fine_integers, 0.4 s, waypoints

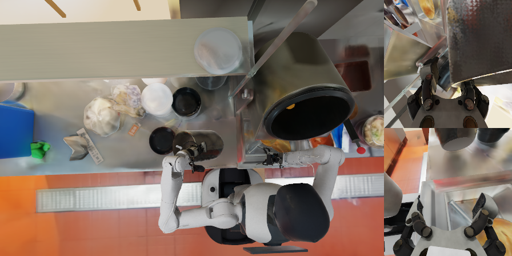R 262 -49 73, 12 94 -33, 99 -12 0, 121. L 345 345 337, 33 -58 -75, 1 79 -61, 46. Camera 367 400 1579, 7 0 -100, -3 -100 0
26187,-4925,7260,-15559,-13782,-11067,12060,34483,34474,33749,-1483,26643,-9101,4592

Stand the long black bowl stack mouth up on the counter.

26193,-4903,7274,-15562,-13776,-11074,12060,33690,28015,33532,-1038,27323,-7713,4579
